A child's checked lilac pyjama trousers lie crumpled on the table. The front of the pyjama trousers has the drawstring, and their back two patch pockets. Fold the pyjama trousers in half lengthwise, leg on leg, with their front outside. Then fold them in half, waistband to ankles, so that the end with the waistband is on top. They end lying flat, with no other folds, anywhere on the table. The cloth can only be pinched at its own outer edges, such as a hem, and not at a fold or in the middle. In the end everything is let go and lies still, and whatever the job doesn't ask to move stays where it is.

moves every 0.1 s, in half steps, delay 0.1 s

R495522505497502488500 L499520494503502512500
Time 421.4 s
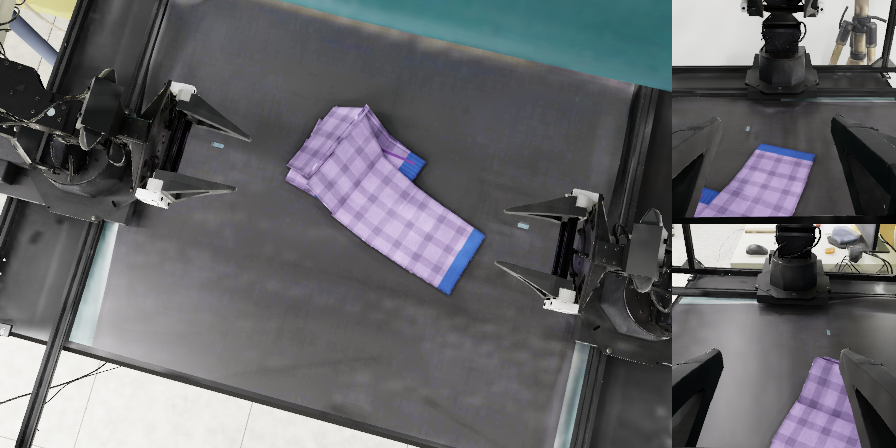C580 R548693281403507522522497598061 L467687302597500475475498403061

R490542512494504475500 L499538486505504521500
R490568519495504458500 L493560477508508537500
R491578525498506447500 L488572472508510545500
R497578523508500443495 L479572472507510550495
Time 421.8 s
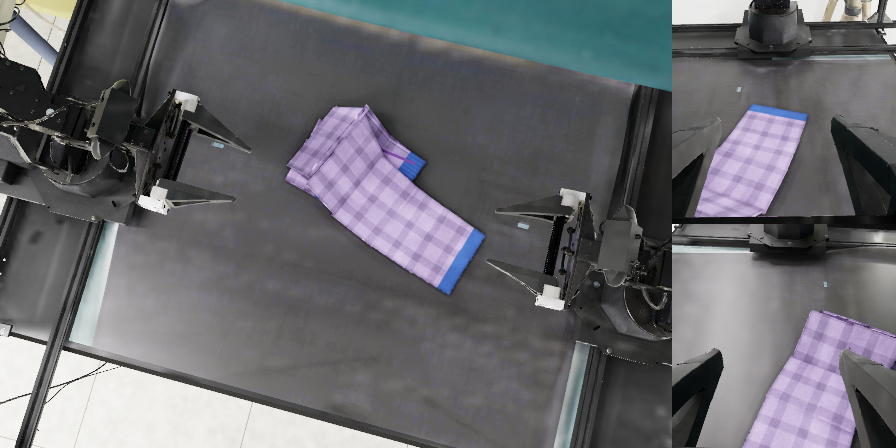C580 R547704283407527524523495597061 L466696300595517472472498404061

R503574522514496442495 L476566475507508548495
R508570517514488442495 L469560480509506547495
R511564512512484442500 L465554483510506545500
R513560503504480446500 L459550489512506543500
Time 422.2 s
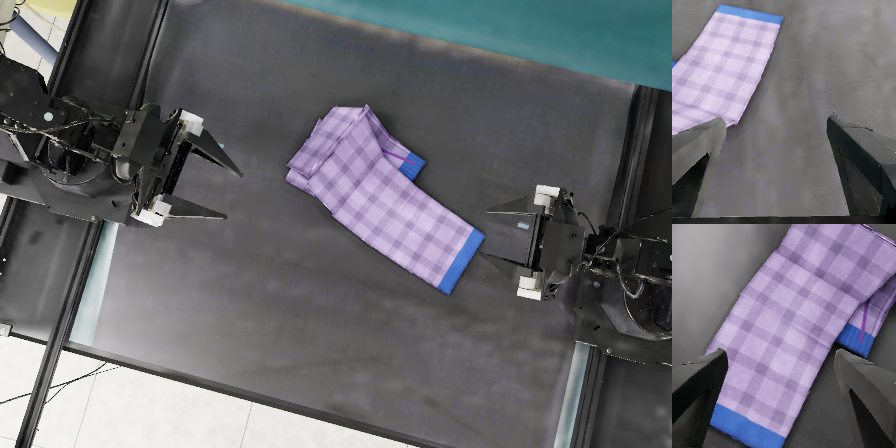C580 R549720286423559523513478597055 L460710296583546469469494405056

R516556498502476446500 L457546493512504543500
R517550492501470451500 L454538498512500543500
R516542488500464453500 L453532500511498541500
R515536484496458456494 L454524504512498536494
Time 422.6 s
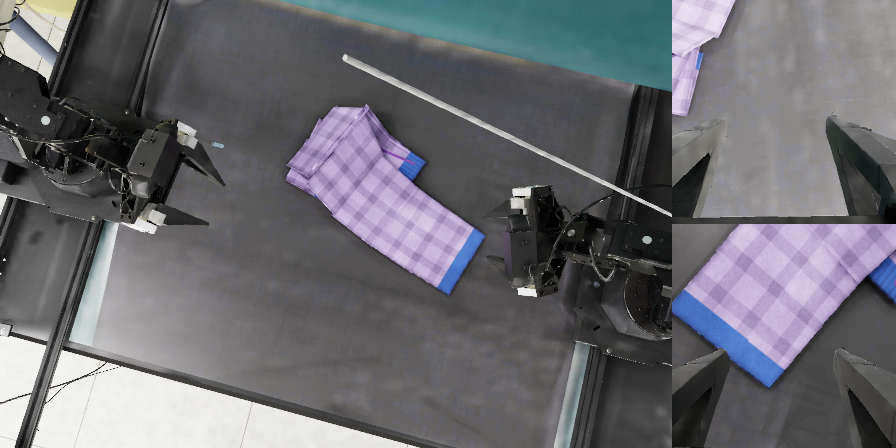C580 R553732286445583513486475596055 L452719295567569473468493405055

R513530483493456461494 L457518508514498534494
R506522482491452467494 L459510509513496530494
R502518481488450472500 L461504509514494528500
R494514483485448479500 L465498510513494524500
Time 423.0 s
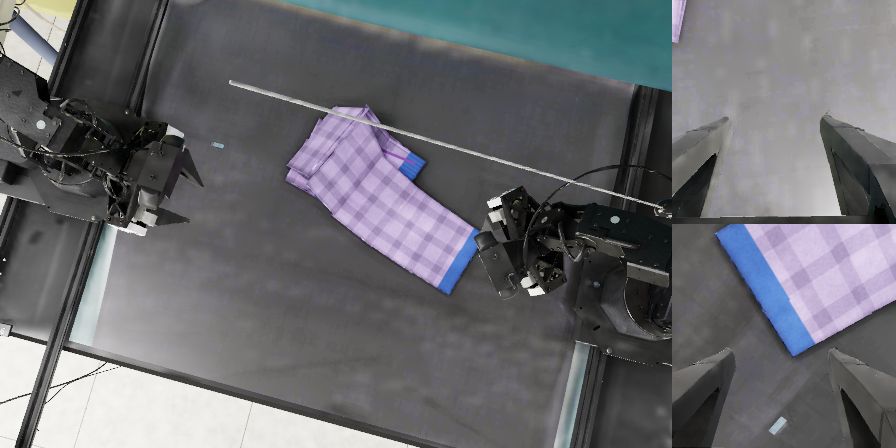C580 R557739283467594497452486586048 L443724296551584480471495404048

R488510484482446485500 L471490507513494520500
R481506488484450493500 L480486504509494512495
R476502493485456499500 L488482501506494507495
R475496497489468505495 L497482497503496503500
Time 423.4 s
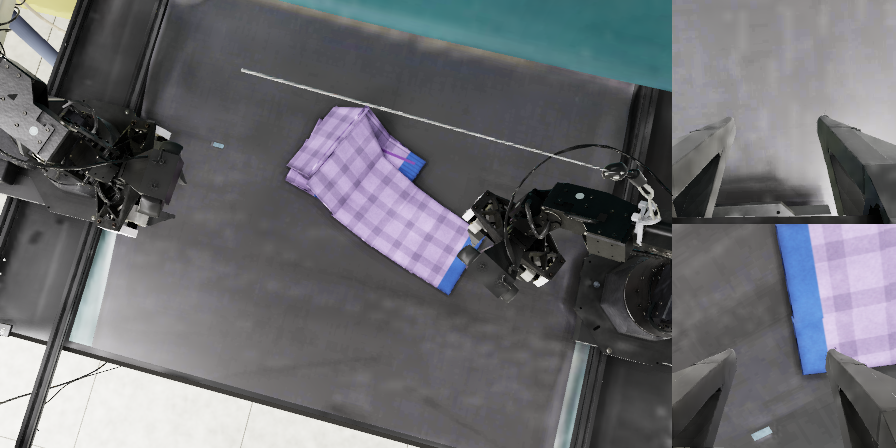C580 R556743280481596479424499565047 L438724298541590488474499403044

R476496501491478506495 L501482496
R480494500493486506500 L505484495
R484492502497492505500 L505486497
R488488501499496506500 L506490499
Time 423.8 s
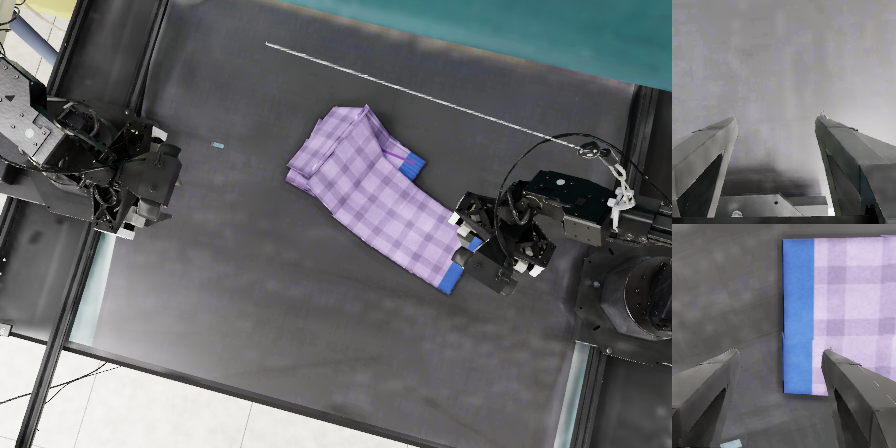C580 R553745281484595472415501553042 L437723297540591489474499403043

R492488500 L506490499
R494488499 L504490499
R493488497 L504490499
R496488499 L503492497
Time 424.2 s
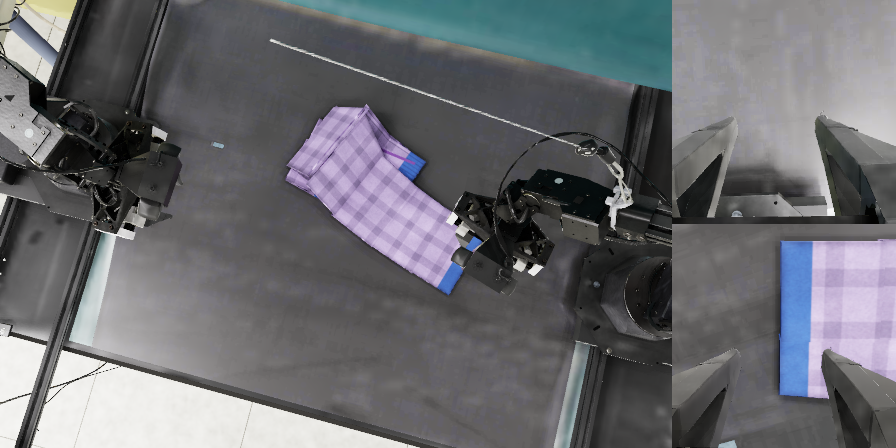C580 R553745281483594471415501552042 L437722297540591489475499403043

R494488499 L502496498
R494488501
R496492499
R498496500
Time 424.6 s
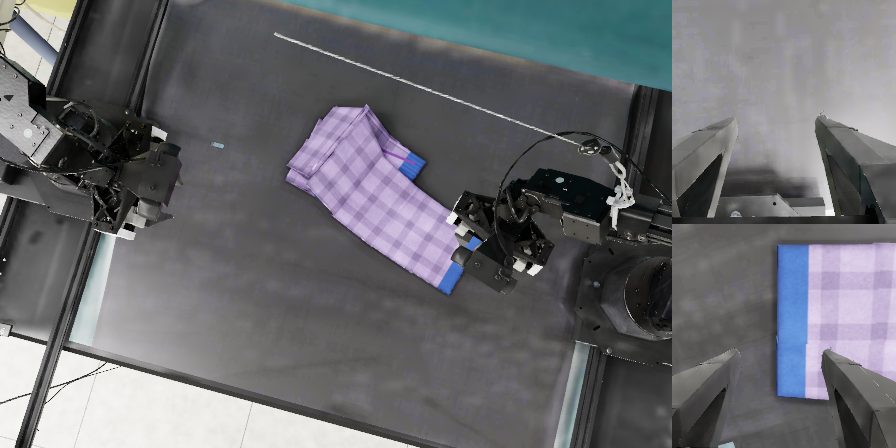C580 R552744281482594471415500553042 L438721297540591489475499403043

hold
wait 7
R492524490500500500493
R485554481500502500493
R492554481
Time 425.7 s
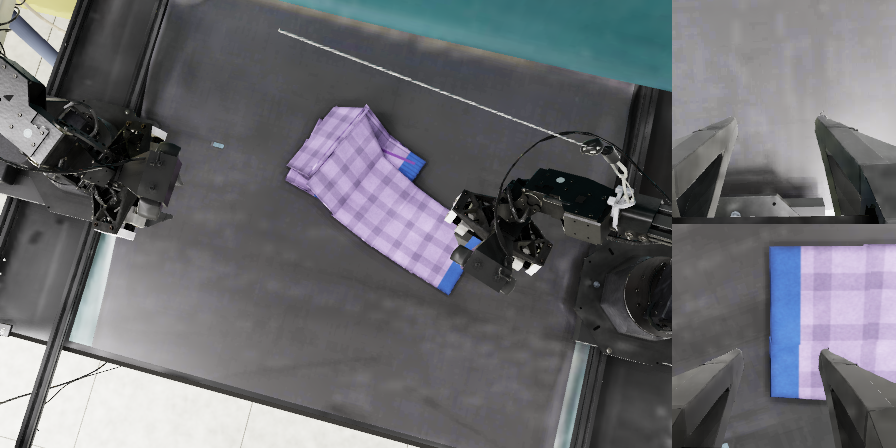C580 R550745281480594472416498553038 L438721297540591489475499403043

R499560478497500495500
R503560479497502495500
R503562479497502495500
R506558482
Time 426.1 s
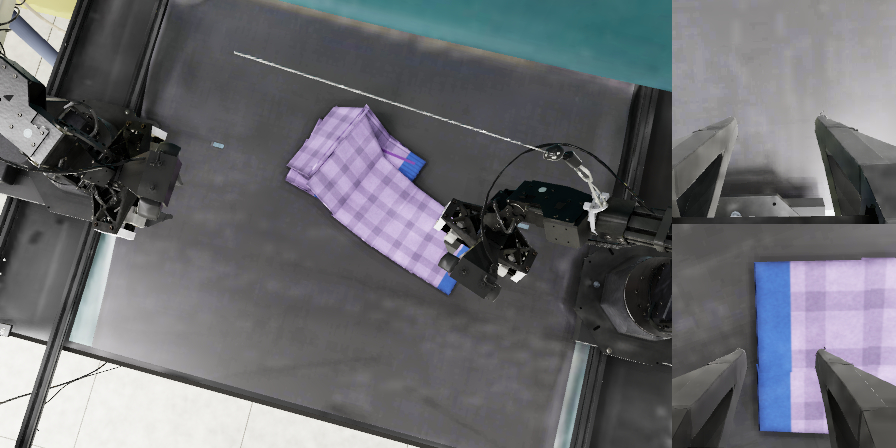C580 R548753279479594472416497554036 L438721297540591489475499403043

R509554486499500494500
R512550489499500494500
R512544489
R516536488497498495500
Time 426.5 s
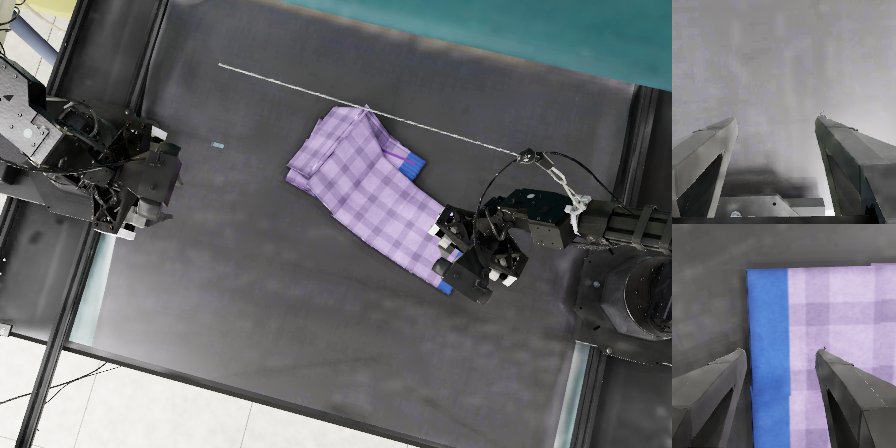C580 R547760278479594473416497555036 L438721297540591489475499403043

R516536488497498495500
R516538490497500495500
R516540490498500492500
R518534490498500492500
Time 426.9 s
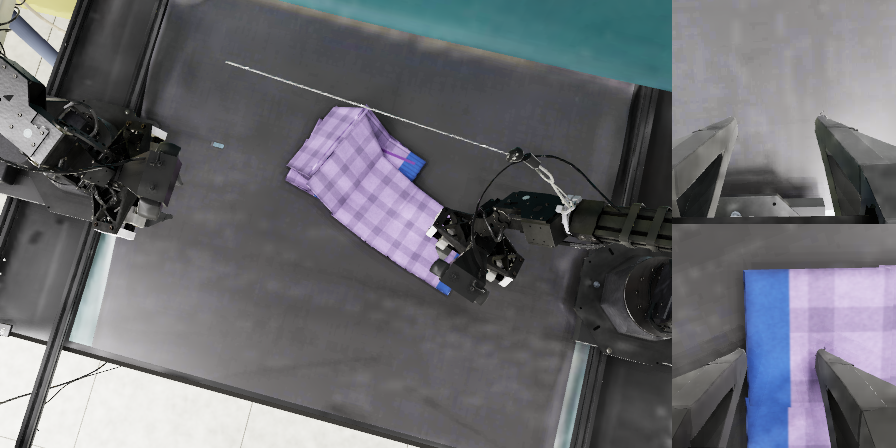C580 R546763278477593472417496555036 L438721297540591489475499403043

R523528491498498490464
R526520490498496490464
R526520490500496490477
R532522487499496488489
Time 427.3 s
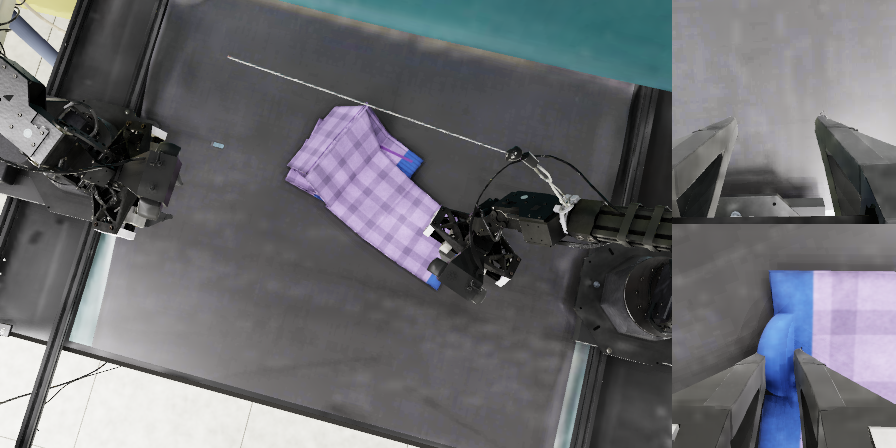C580 R545763278476593472417495555011 L438721297540591489475499403043

R528520488498496490489
R528520488498498490489
R526520488498498490490
R526516488498498490490
R526514488498498490490
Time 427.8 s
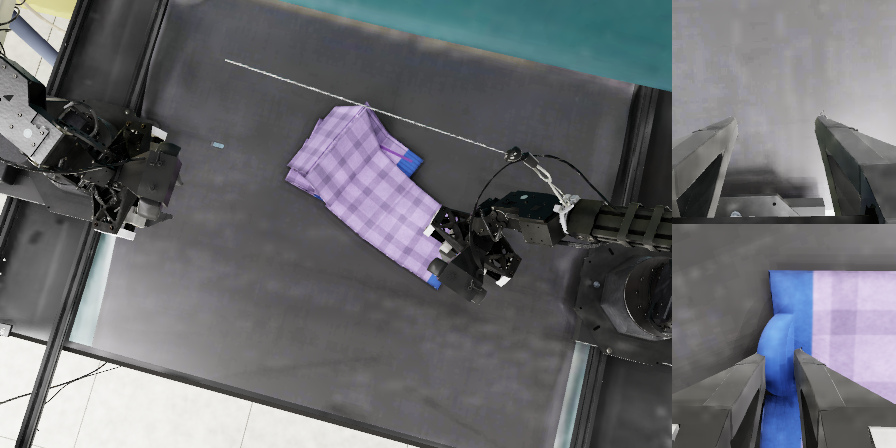C580 R545763278477593473417496555011 L438721297540591489475499403043

R526512488498498490490
R500500500500500500490
R500500500
R504504499
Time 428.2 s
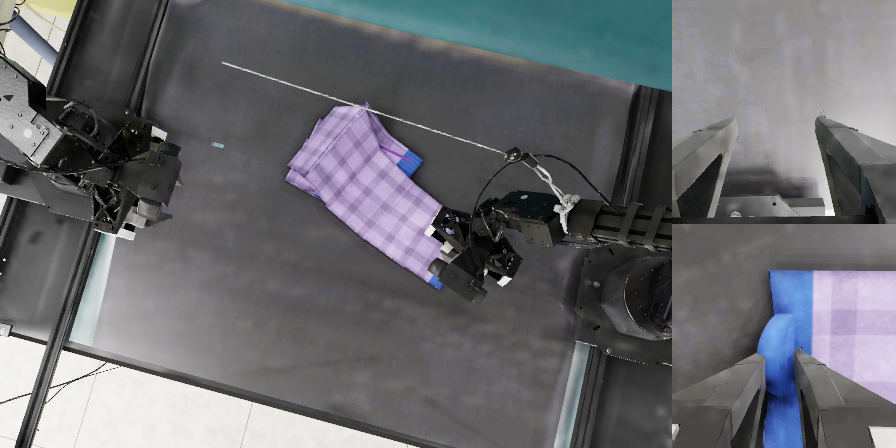C580 R545763278478593472417496555011 L438721297540591489475499403043

R505502497
R505502497
R505504497
R505502497
R505504497
R505504497
R506502499
R505502497
R504502499
R504502499
R504502499
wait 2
R500474500
R500446500
R489400507502502500490
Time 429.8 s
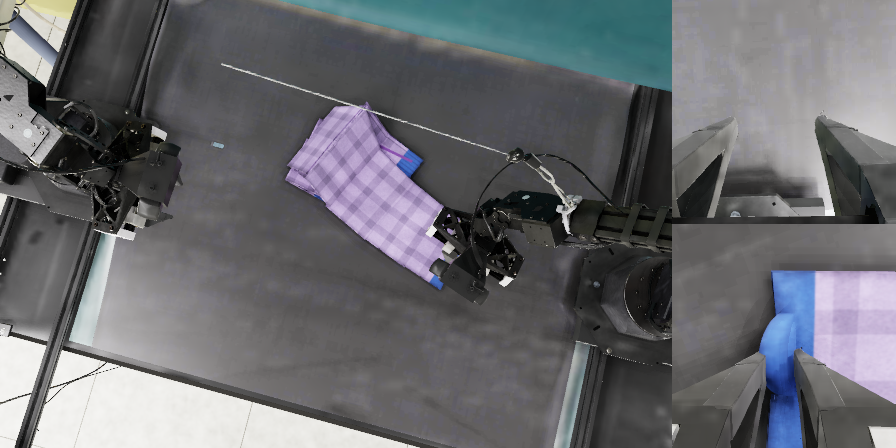C580 R547761278479594472416497555011 L438721297540591489475499403043

R478368513
R471354519505500505490
R467350520506500507490
R459352528507500511490
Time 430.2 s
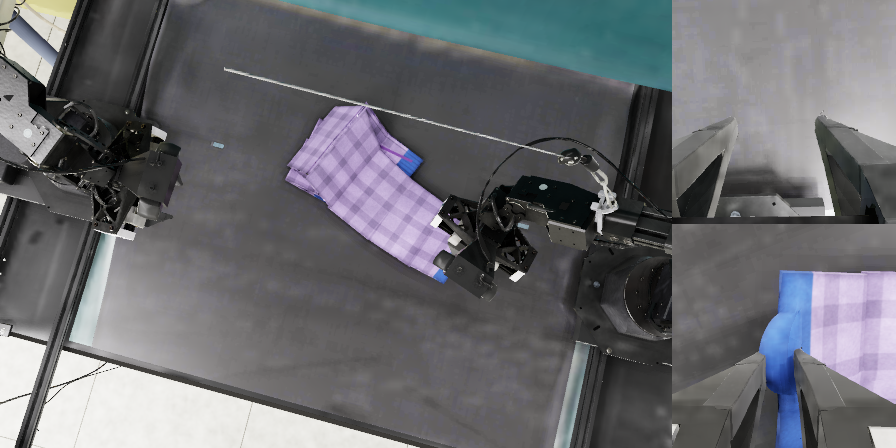C580 R545741279480594473417498555011 L438721297540591489475499403043

R452354533509500514490
R444356541513502520490
R435358549514502526490
R428364555516504527490
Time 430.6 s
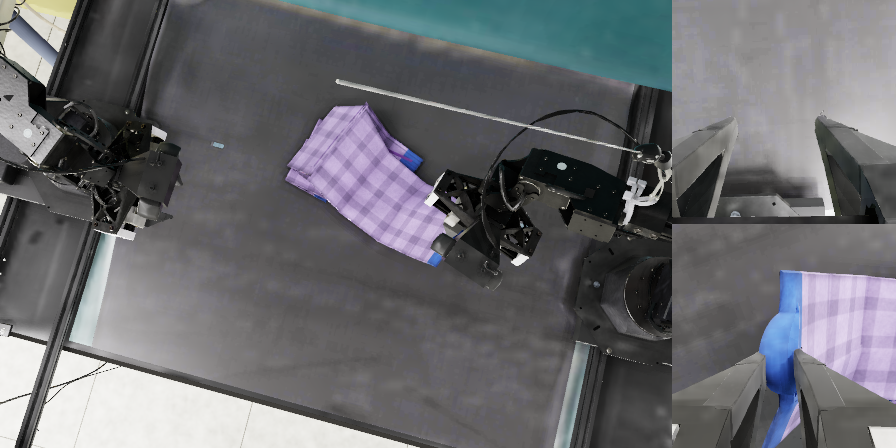C580 R538718284474594478417489554011 L438721297540591489475499403043

R423366558517504531490
R415376562517504531490
R409386568519504531490
R404394573519502531490
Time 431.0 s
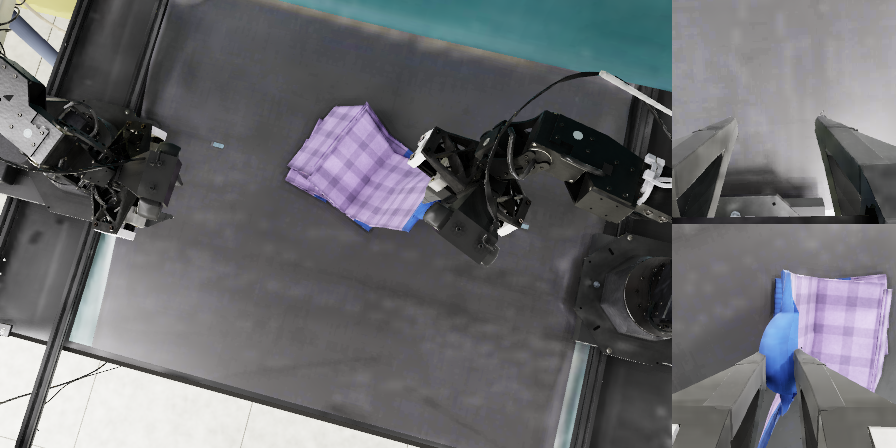C580 R525697294458590488420470553011 L438721297540591489475499403043

R400400576520502533490
R395416581522502534490
R388426586522502534490
R383452592520504533490
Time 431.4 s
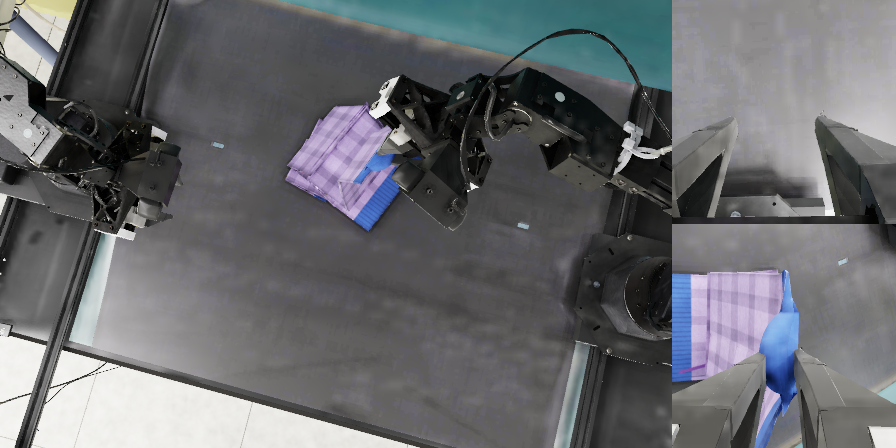C580 R508684307444583499427451548011 L438721297540591489475499403043

R382472594517504531490
R379492593517504529490
R381502592514504528490
R389514588512502524490
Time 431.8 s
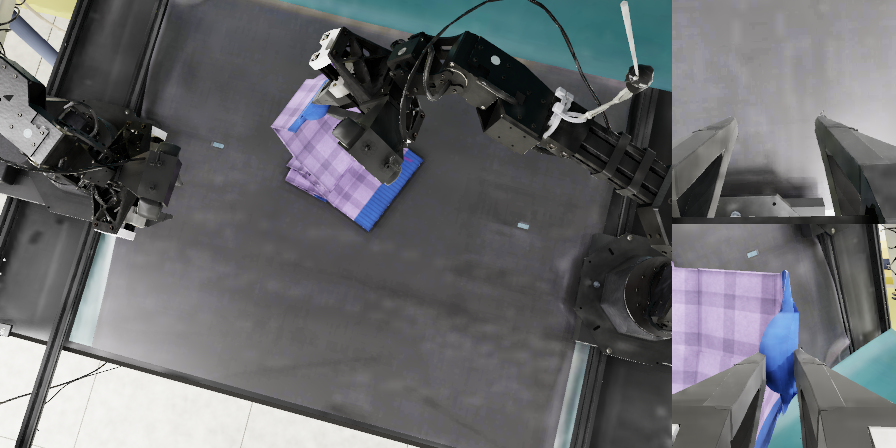C580 R487684322433573507435437542011 L438721297540591489475499403043

R392524584511502520490
R406548574508504517490
R420568565505502515490
R436582553505502513490
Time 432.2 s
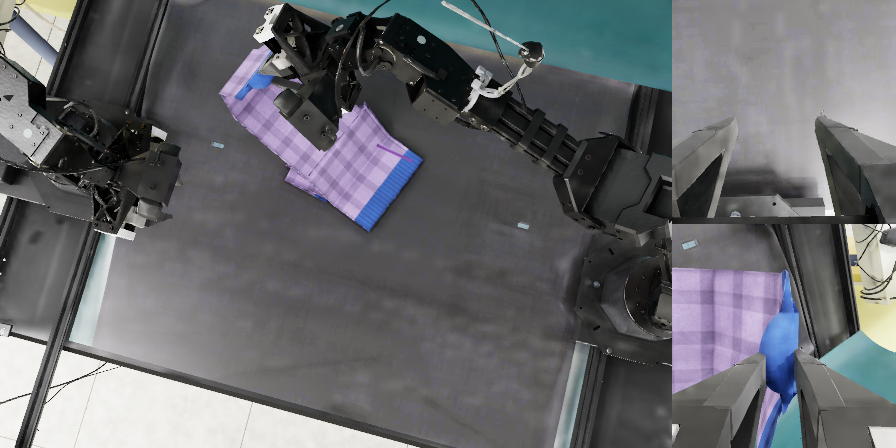C580 R470696335428568511440430539011 L438721297540591489475499403043

R449586546505504511490
R463594535502504510490
R474600522500504508490
R485610514496504501490
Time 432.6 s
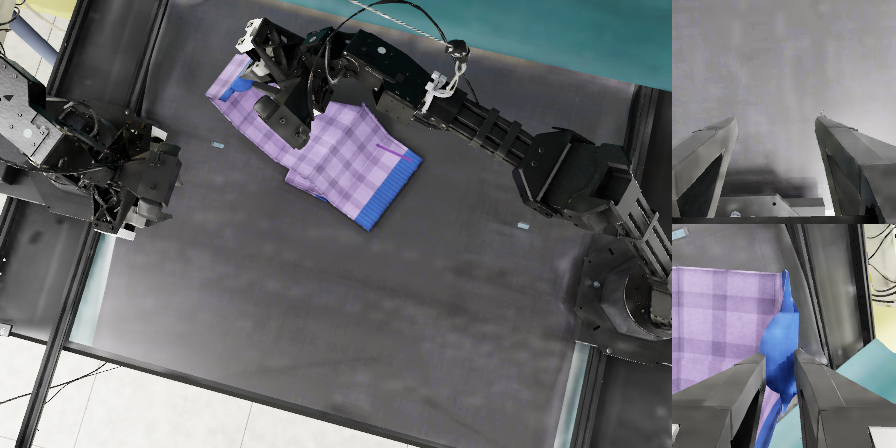C580 R462718342427567512441429538011 L438721297540591489475499403043

R490614512493504495490
R496602509490504494490
R497586507491504496490
R501564506493504497490
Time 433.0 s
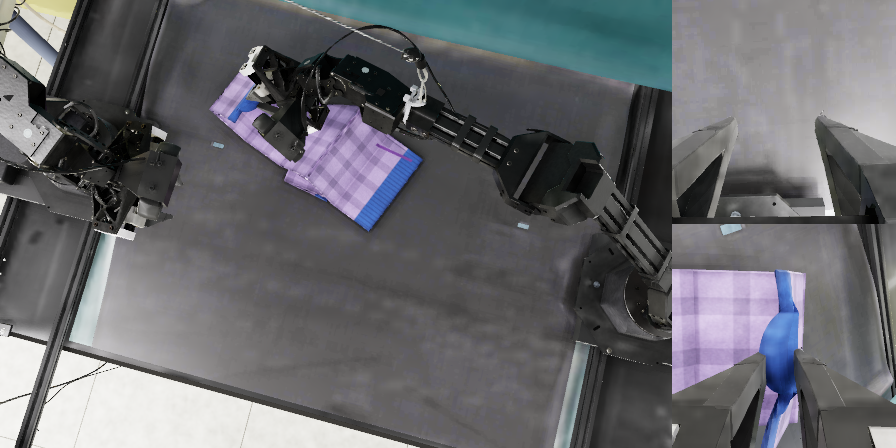C580 R461742342431572509437434542011 L438721297540591489475499403043

R503548505493504497490
R503530505496504499490
R501520504496504499490
R498500509
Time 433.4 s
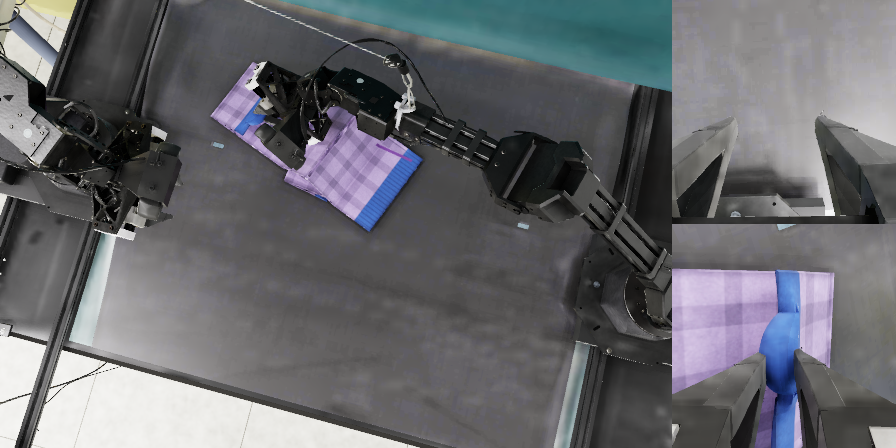C580 R462754341435575506434439545011 L438721297540591489475499403043

R498494509
R496482509499504504490
R496480509499504504490
R494476510501504506490
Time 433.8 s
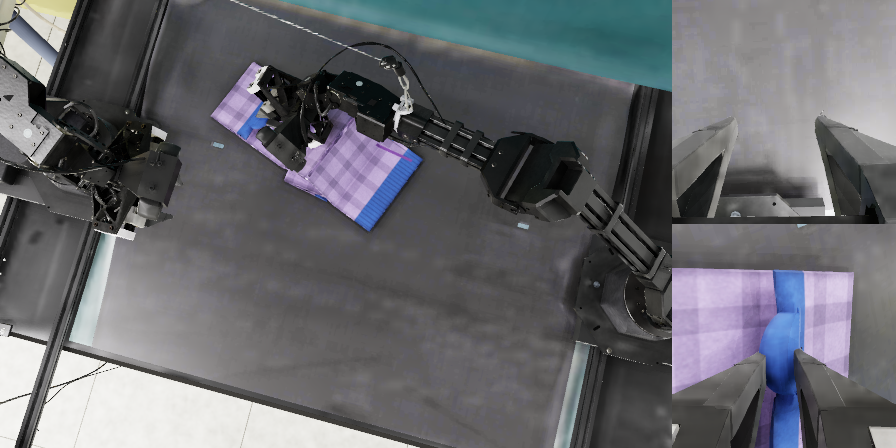C580 R463757341436577506433441545011 L438721297540591489475499403043

R494472512501504506490
R494470510501504506490
R492470510499504506490
R494472510501502506490
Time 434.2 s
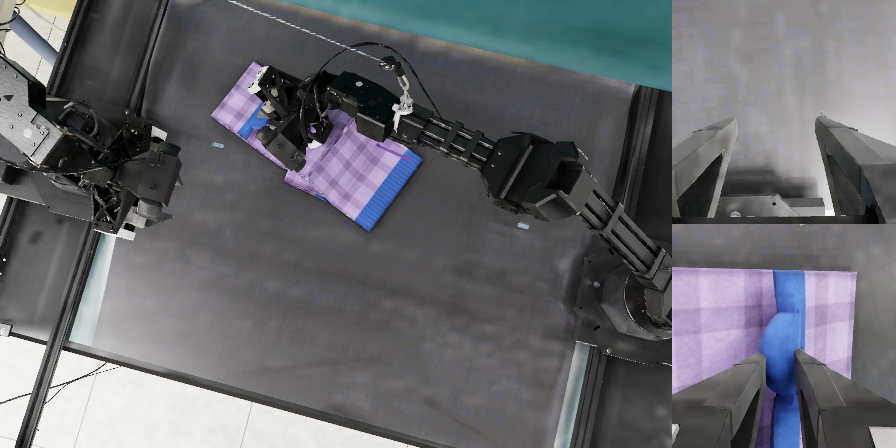C580 R463758341436577506434441546011 L438721297540591489475499403043

R494476508
R495480507
R495482505
R496486501
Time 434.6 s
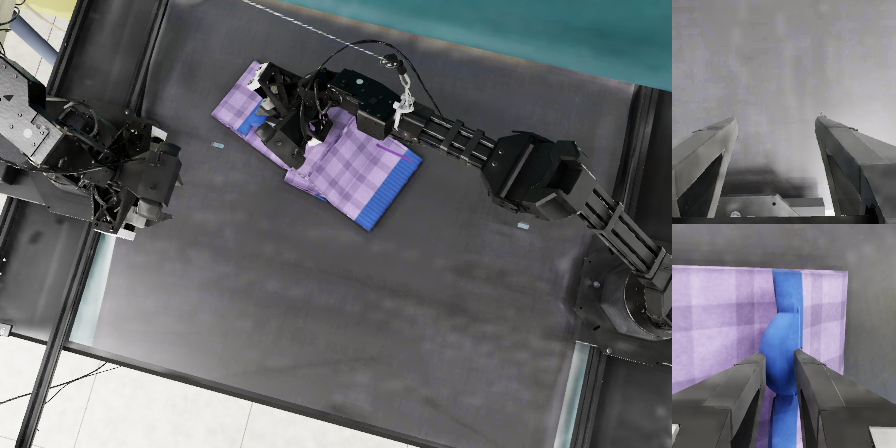C580 R463756342435576506435440546011 L438721297540591489475499403043

R496486499
R498488498
R498490498
R500492500
R498492500
R498494498
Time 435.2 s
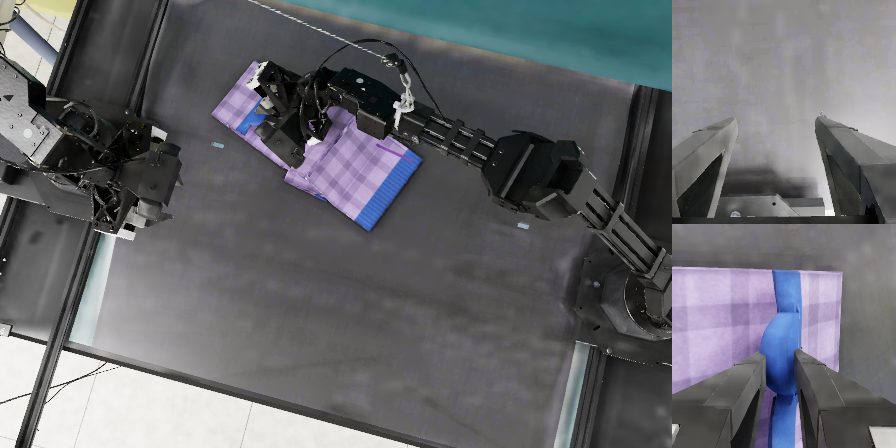C580 R462756342435575507435440546011 L438721297540591489475499403043

hold
hold
hold
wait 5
R502500502498502500531
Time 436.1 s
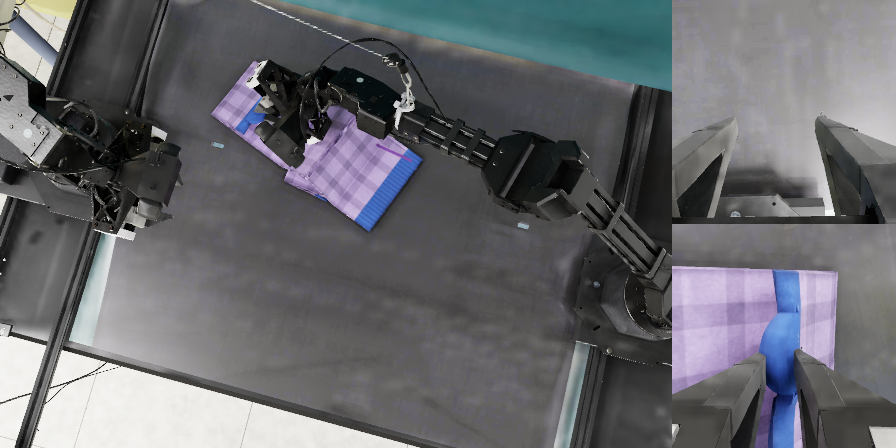C580 R462755342434575507435439546011 L438721297540591489475499403043

R504498501500500500531
R504498499500500500523
R506500499500500500505
R518486498
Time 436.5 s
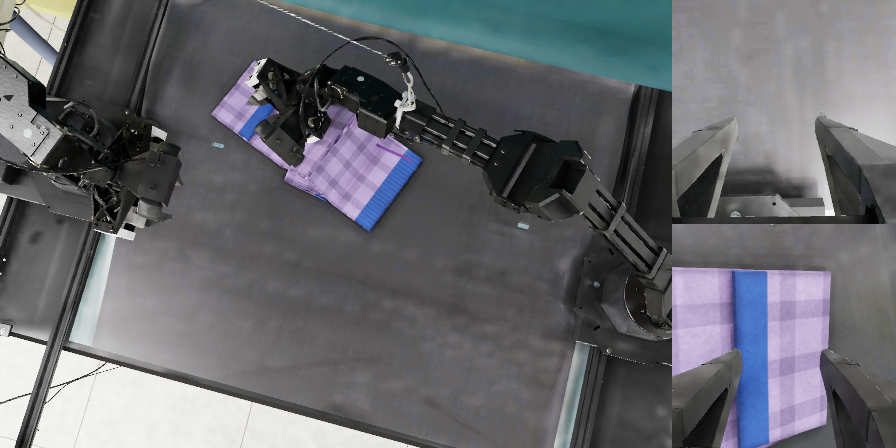C580 R462753342434574507436439546040 L438721297540591489475499403043

R528464498
R556444485495500495500
R583434477492500490500
R602444463483498481500
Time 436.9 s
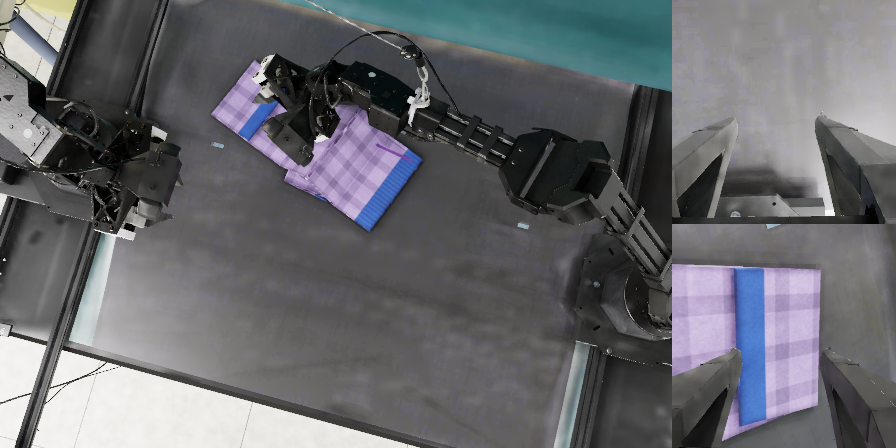C580 R467744340434575506435440547041 L438721297540591489475499403043

R609460447476496475500
R614480433468496468500
R614494425465496465500
R618514424467496464500
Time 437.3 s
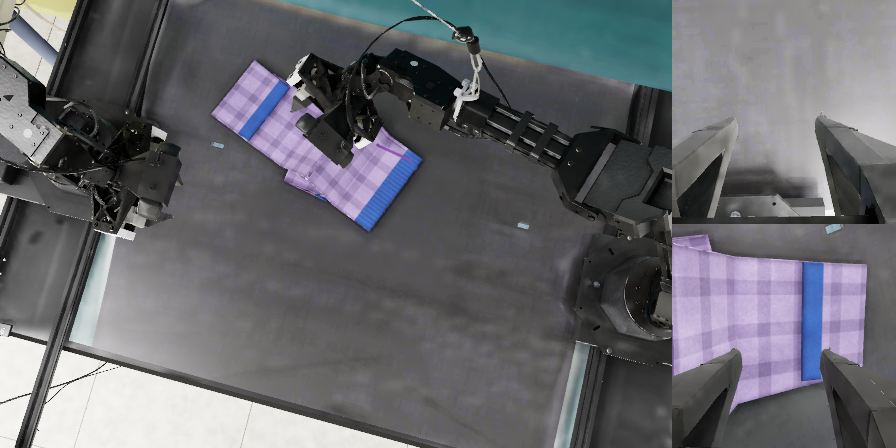C580 R485732330445583494427455552041 L438721297540591489475499403043

R620528430467496464500
R620552432467496464500
R619566435468498466500
R601574440473498471500
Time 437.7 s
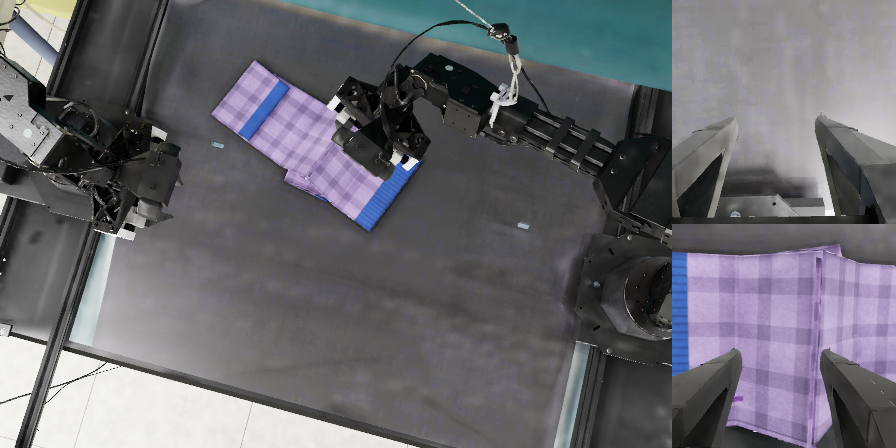C580 R504733318461589478420479556041 L438721297540591489475499403043

R587574448476500475500
R567566460481498480500
R555558469484498483500
R540548479487498489500
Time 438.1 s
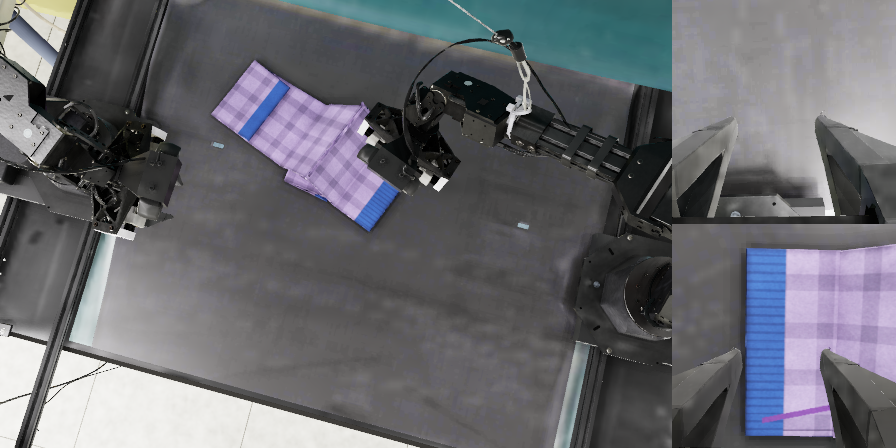C580 R517741311471590469418494557041 L438721297540591489475499403043

R529540483490498490500
R520532489492500492500
R516528490494500493500
R514528491494498493500
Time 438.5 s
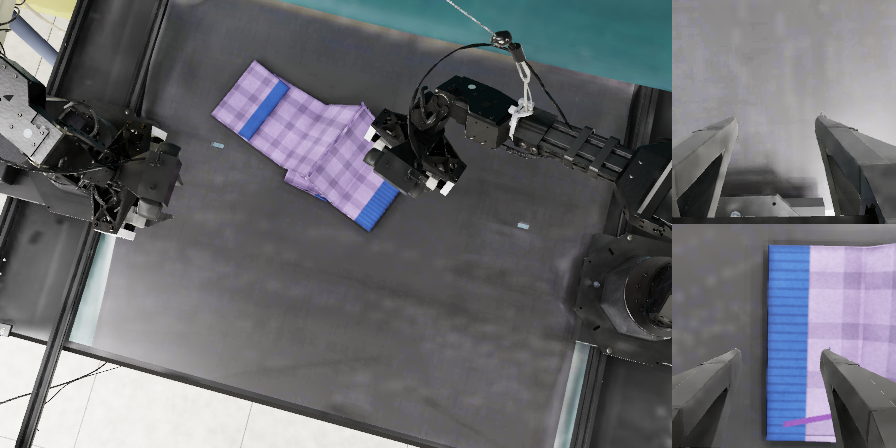C580 R519743309473590466418497557041 L438721297540591489475499403043

R514528491494498493500
R513526493495498495500
R515528493494498493500
R511524495495500495500
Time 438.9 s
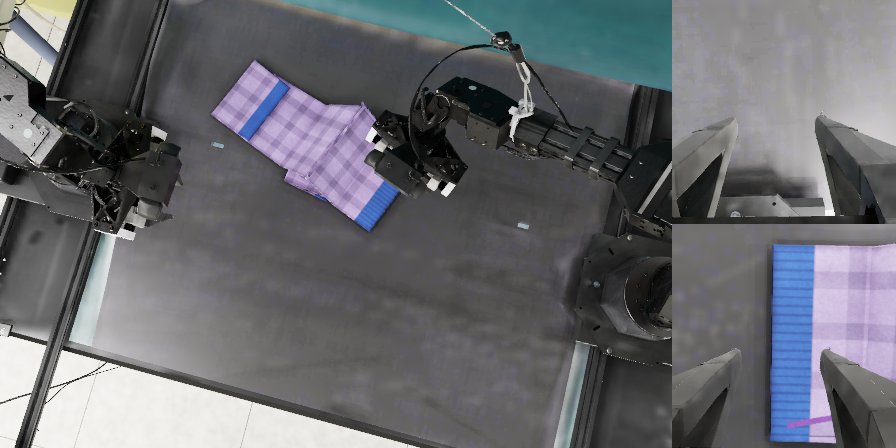C580 R520743309474590466418498557041 L438721297540591489475499403043

R508522498495500495500
R505518497
R503512497
R502506498
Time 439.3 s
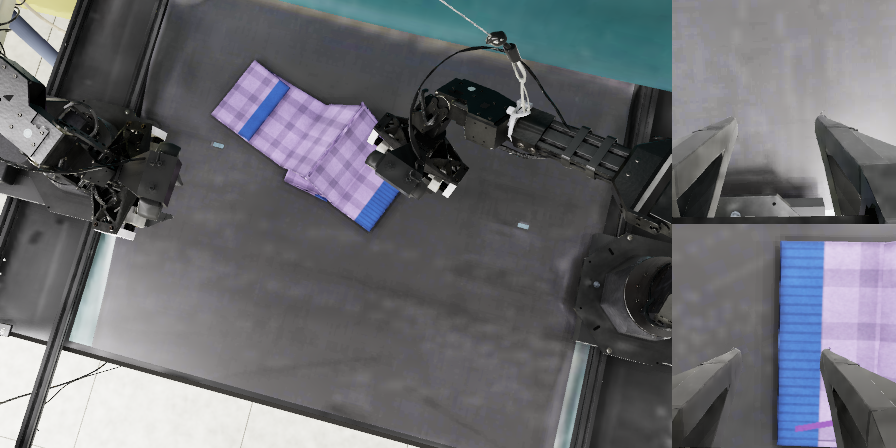C580 R521746308475590464418500557041 L438721297540591489475499403043

hold
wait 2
R498520500
R496540501500504500500
R493554497
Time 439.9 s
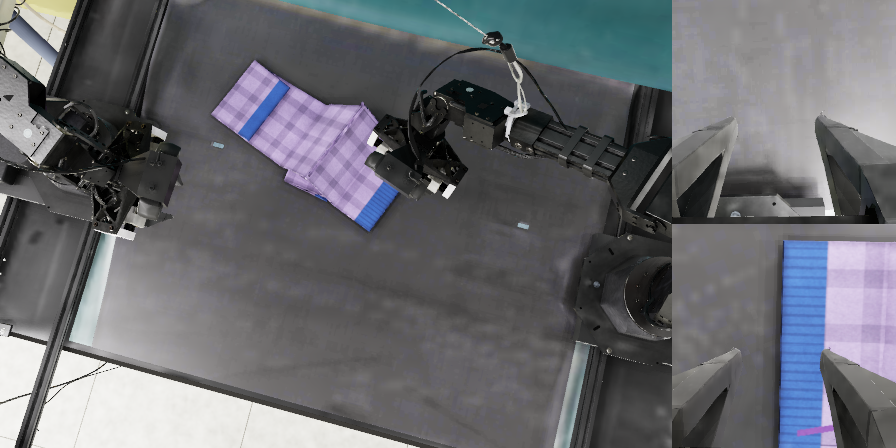C580 R521748308475590464418501557041 L438721297540591489475499403043

R494554499
R495538497
R497534495
R497534497
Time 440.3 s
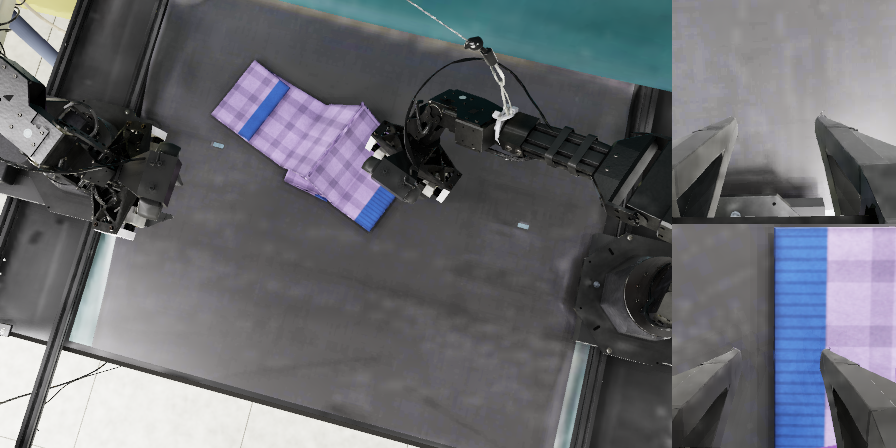C580 R520756309475590464419501559041 L438721297540591489475499403043

R497536495
R499530494
R497522497
R499522496
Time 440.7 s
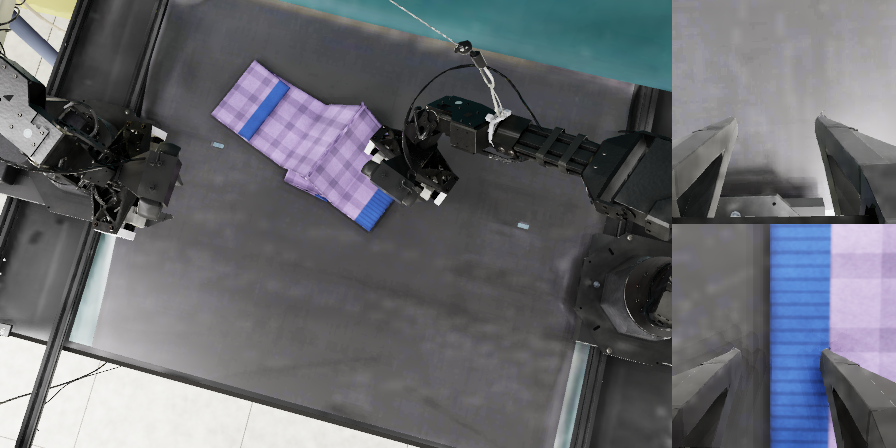C580 R520762309474590464419501559041 L438721297540591489475499403043

R501524494
R503526495
R505524495
R509520494501500494460
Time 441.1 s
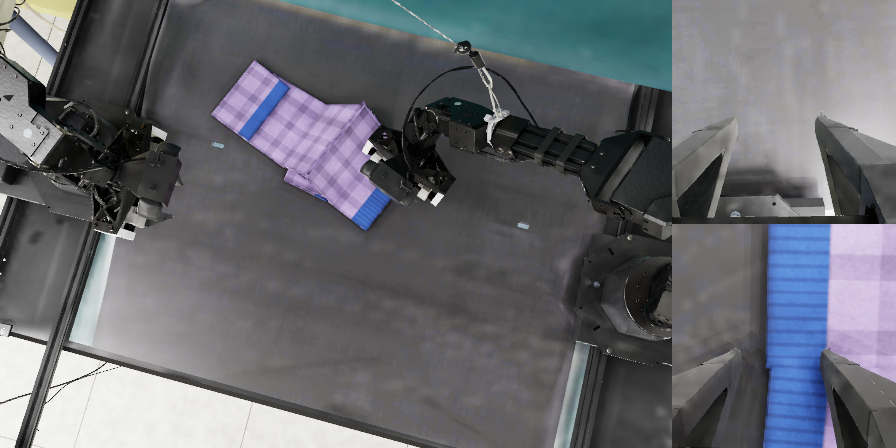C580 R519763309472589464419498559041 L438721297540591489475499403043

R509514494501500494460
R509512494501500494474
R509512494501498496490
R508512492499498496490
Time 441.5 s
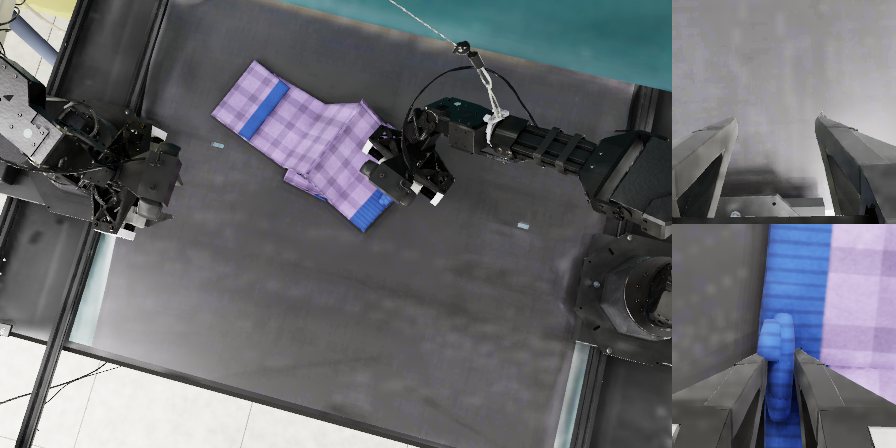C580 R519763309472589465420498560011 L438721297540591489475499403043

R508512492499498496490
R509512494
R508512490
R509508494
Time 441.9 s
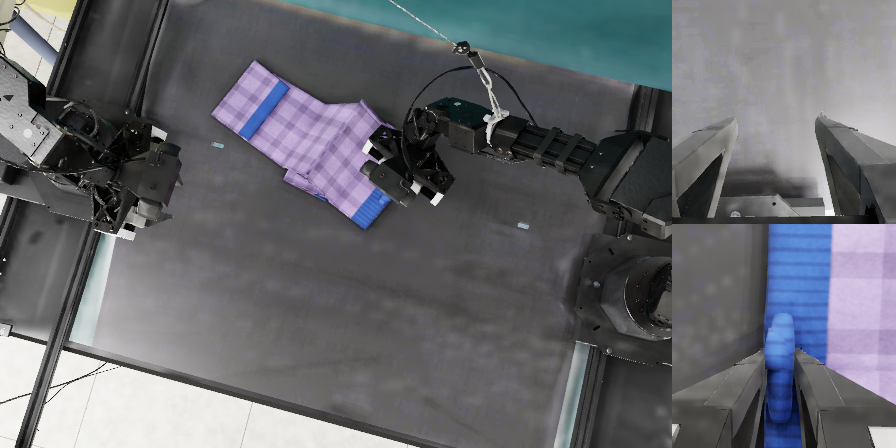C580 R519763309472589465420498560011 L438721297540591489475499403043

R509506494
R500500500500500500490
R500500500
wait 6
R502474498496500493490
R501446496495502485490
R497400486489508480490
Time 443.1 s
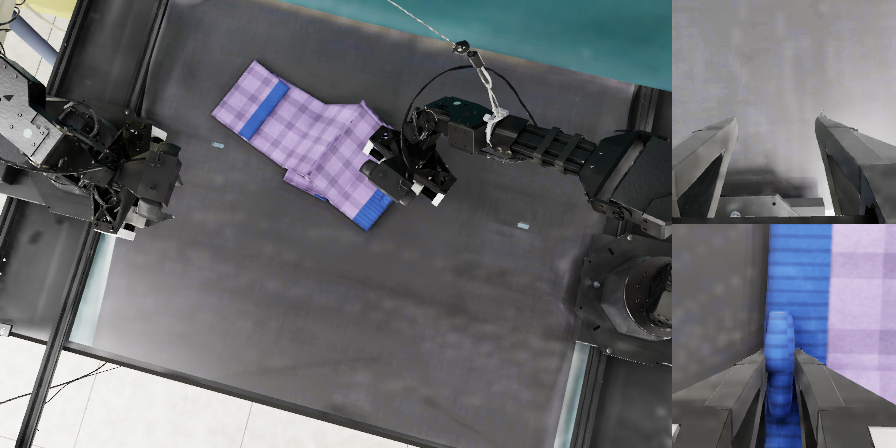C580 R520762308476590463420503560011 L438721297540591489475499403043

R489360480485514481490
R483340461486520483490
R483340444487526487490
R481346426487528489490
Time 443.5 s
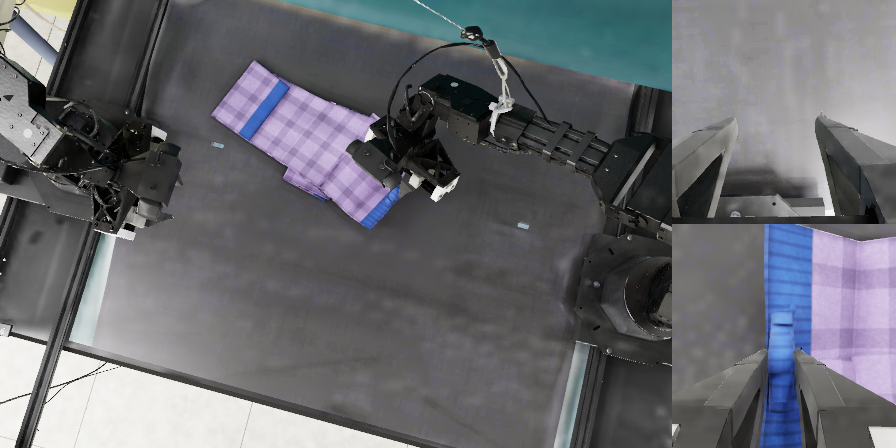C580 R521743304485588455431523569011 L438721297540591489475499403043

R481352416486530493490
R481358408484528493490
R480358402483528496490
R481364398485528497490
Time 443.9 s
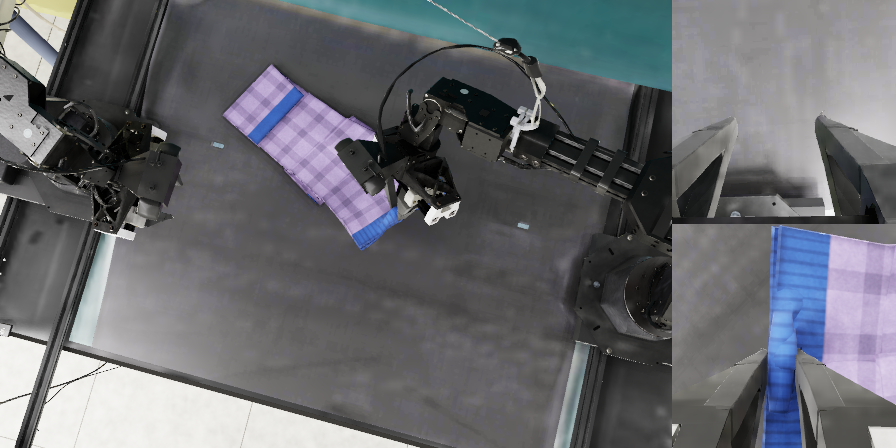C580 R519722291484585449451538578011 L438721297540591489475499403043

R483366395486526501490
R482366391488524503490
R484366391491522504490
R486366390487522505490
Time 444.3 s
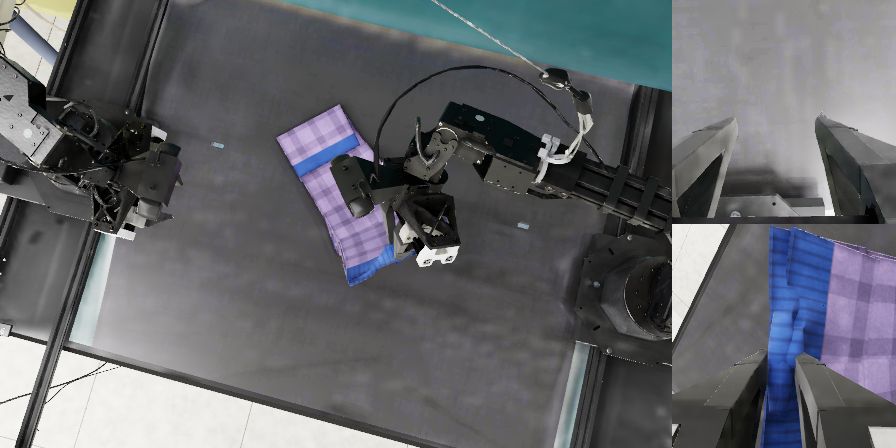C580 R516703274479581445469548582011 L438721297540591489475499403043

R488366390480522504490
R488364390472520502490
R489364394466520502490
R491360395466516504490
